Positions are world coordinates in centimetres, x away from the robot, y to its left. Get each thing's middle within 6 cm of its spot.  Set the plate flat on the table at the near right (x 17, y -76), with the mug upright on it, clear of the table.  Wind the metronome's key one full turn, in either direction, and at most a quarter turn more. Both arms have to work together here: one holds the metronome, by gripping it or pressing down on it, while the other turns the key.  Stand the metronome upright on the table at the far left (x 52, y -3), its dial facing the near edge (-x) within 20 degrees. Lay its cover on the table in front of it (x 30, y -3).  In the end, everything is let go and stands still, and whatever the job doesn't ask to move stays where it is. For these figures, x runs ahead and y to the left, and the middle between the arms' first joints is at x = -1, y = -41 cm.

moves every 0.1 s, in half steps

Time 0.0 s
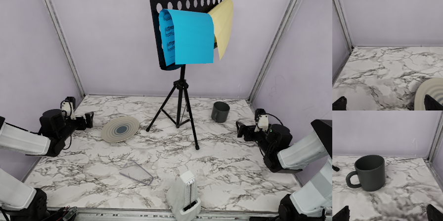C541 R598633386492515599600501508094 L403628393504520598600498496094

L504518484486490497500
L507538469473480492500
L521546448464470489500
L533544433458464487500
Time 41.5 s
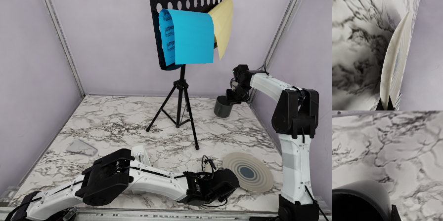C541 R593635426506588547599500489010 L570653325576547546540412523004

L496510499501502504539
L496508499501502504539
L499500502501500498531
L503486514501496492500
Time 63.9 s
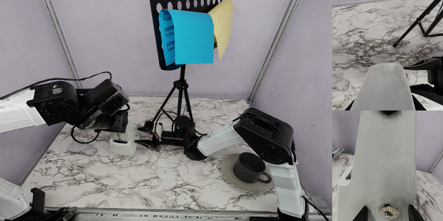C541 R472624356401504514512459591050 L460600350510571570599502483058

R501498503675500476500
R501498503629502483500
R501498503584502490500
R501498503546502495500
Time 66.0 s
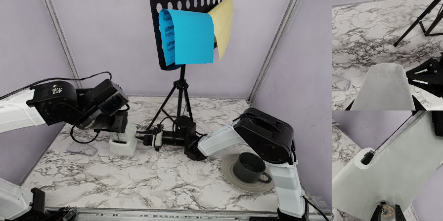C541 R473623356401502514509429570018 L460600350510571570598503483058

R496508499354500522490
R497510497350500522490
R497510497347500523490
R497512497347500523490
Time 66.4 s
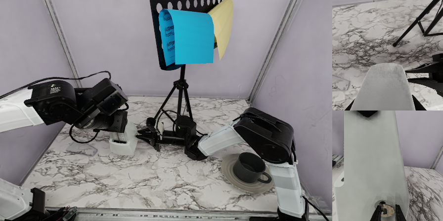C541 R473624357401502515515489598019 L460600350511571569598502482058

R497512497345500523490 L499504502
R495510496347500523490 L499504502
R495510496347500523490 L499506502
R493508495347500523490 L499506502
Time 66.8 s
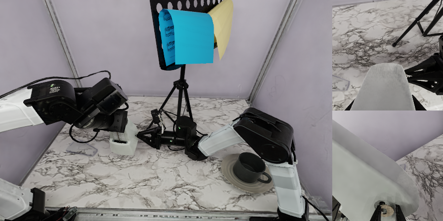C541 R473625357401503515514556582019 L460599350511571569598502482058

R493508495346500525490 L499506502
R493506495346500525490 L499506502
R493506495348500526490 L497506501
R493504495349502524490 L499506502
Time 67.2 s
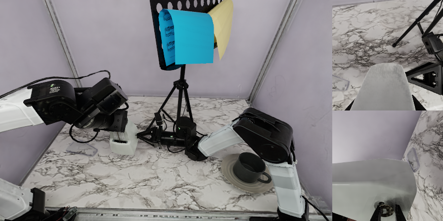C541 R473625356401503514508594534019 L460599350511571570599501483058

R492504497351502525490 L500506500
R494504498351502525490 L498508499
R497504497389502519490 L498508499
R499504497428502512490 L498508499
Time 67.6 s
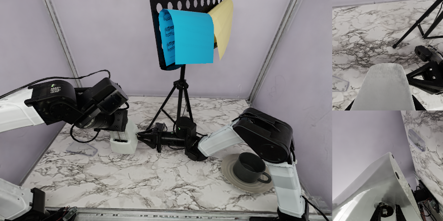C541 R473626356401503514498594465018 L460599350511570570599501484058

R501504498463502508490 L497508497
R501502496481502506490 L497508497
R501502498490502503540 L497506497
R501500498495502502540 L495504496
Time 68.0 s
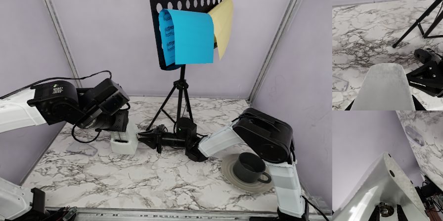C541 R474626356401503514496589454038 L460600350510571570599502484058

R501498498499502504540 L495504496
R499500497499502502510 L501494498
R499500497499500502505 L506486502503502492490
L508486503503500491490
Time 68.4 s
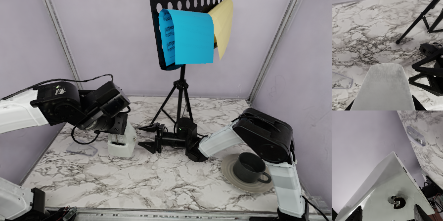C541 R474626356401502515495589454063 L459602349507573568598506483058

R499502497 L508486503503500491490
R499504497 L508486503503500491490
R499506497 L506486502503500491490
R499506497 L504488499503500492490
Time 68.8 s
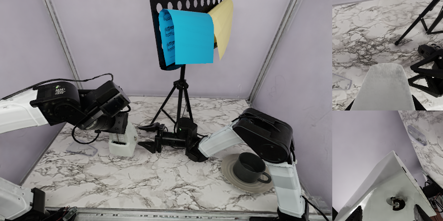C541 R474625356401502515495589454063 L460601350509572569598504483058

R499506497 L503490499502500494490
R499506497 L501494498
R499506497
R499506497
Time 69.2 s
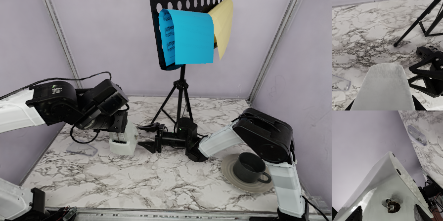C541 R474625356401502515495589454063 L460600350510571570598503483058

R499506497
R499506497
R499506497
R499506497
R499506497
R499504497
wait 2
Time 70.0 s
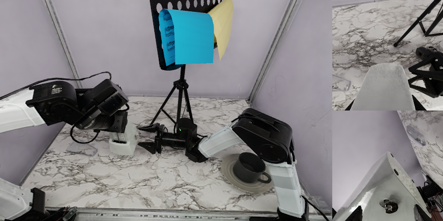C541 R474626356401502515495589454063 L460600350510571570598503483058

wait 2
R516500497
R532500494
R552498491 L503502499500502500490
R568478495 L506502500500504500490
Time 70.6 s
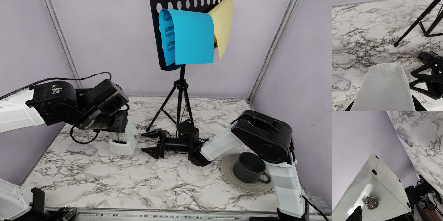C541 R478634353401508514500587450063 L460600350510571570598503483058

R573442497509500510513 L496502516498506499490
R573410503512502515513 L486502533496506501490
R556392503514500516526 L470502553496506501490
R540392500514500516518 L457502567496504501490
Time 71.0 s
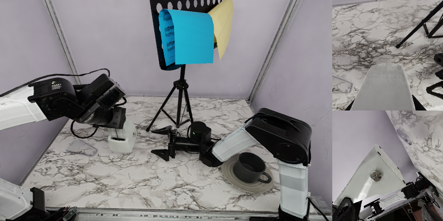C541 R488628353401506515498587451087 L456600355509572568599502484058

R523418500511498510512 L453502570496506501490
R516452502506498506500 L456502569496506501490
R512476507 L458504568494508500490
R512484509 L463504567494510498490
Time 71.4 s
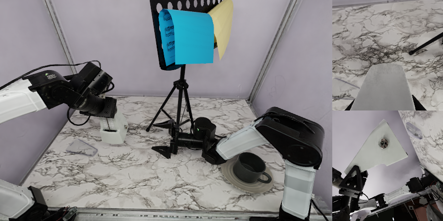C541 R489621352401502514495588454093 L446601366506574567599503489058

R512484509 L467504573494510498490
R510484508 L471504579496510499490
R508484507 L476504583497510497490
R506484502 L476502585498508495490
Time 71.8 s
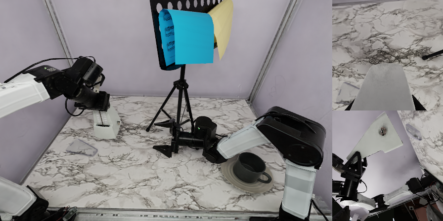C541 R490621353401502515495588453093 L436603376502578563600504492058

R503484499 L474500584500508494490
R501490498 L473500586500508494490
L473504586500508494490
L472506588500508494490
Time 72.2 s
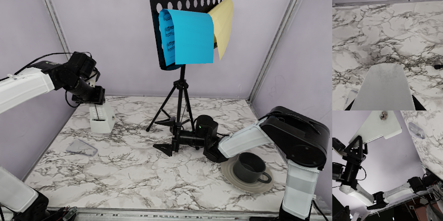C541 R490619353401501514495589454093 L429605386500579561600504495058

R499504502 L472508588500508494490
L471510585503508492490
L471512585503508492490
L469514585503508492490
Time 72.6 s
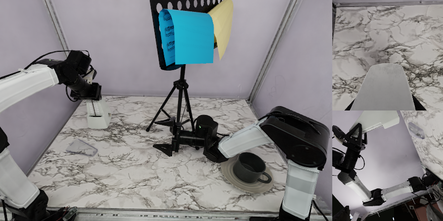C541 R490619353401501514495589454093 L419609398498581558600503498058

L469516585500508494490
L469516587500508494490
L469518587502508494490
L468518584503508492490
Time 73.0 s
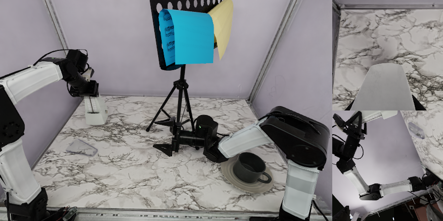C541 R490619353401501514495589454093 L411614410497583556600504501058

L469522580503508492490
L475520576505506493490
L486512561505508493490
L498516548507508492490
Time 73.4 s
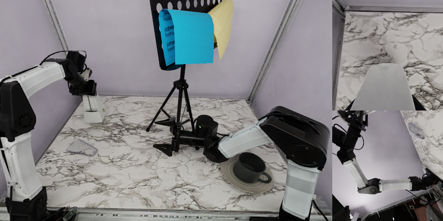C541 R490619353401501514495589454093 L405619419495584554600504503058

L503516537507510492490
L506512530509508493490
L506518524506508494490
L509526516503508492490
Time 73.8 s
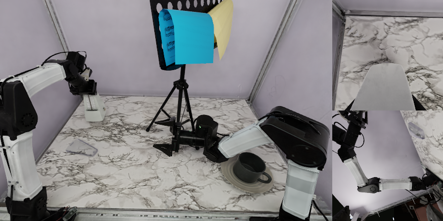C541 R490619353401501514495589454093 L404619421496582557600503503058

L509530512500508494490
L510532508500508494490
L510532508500508494490
L509530510500508494490
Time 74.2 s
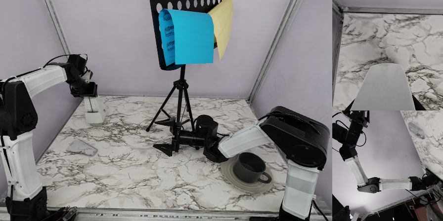C541 R490619353401501514495589454093 L404623421496583556600503503058

L509524510500508494490
L509522510503508492490
L510526508500508494490
L511526506500508494490
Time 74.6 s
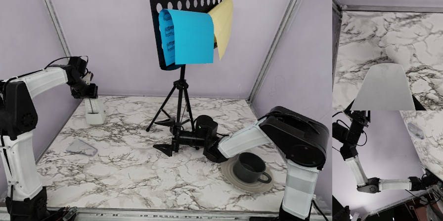C541 R490620353401502514495589454093 L404625421496583556600503503058

L509516505500508494490
L510512508500508494490
L510512508500508494490
L510510508501508492490
L510510508500508494490
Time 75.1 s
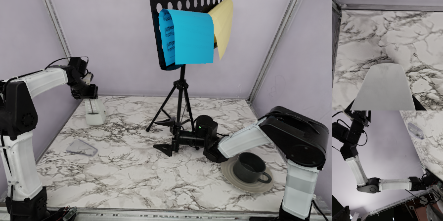C541 R490620353401502514495589454093 L404625421496583556600503503058

L508510507500508494490
L509510505501506496490
L508506503
L504504501
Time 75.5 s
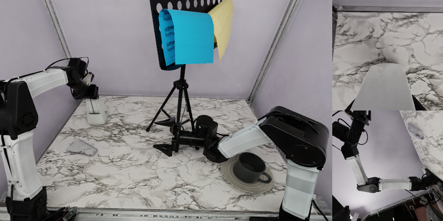C541 R490620353401502514495589454093 L405626422499582557600501500058

L503504497
L501504496
L501504496
L502504494496500499536
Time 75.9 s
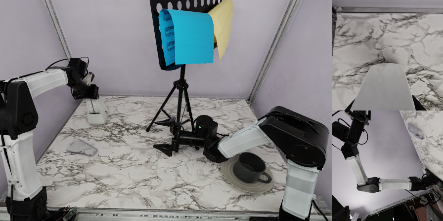C541 R490620353401502514495589454093 L405626423499582557600501500058

L499504496498500499536
L499504496498500499534
L498508489494498500500
L497512484491498501500
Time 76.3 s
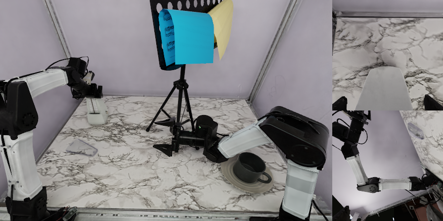C541 R490620353401502514495589454093 L406625424500581559600500499093

L497512484491498501500
L497512486491500501500
L496494475493500502500
L496474469
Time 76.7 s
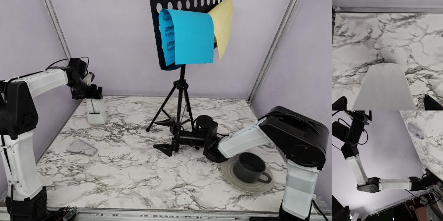C541 R490620353401502514495589454093 L405626422500583556600501499093

L497450456
L498426448
L499412444
L498414442
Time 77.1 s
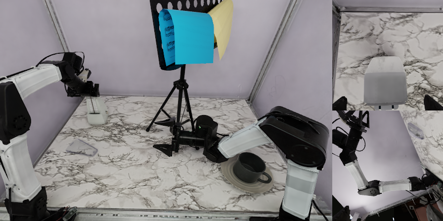C541 R490620353401502514495589454093 L405617415500583556600501499093

L499416449
L501414456
L501414468
L501420473
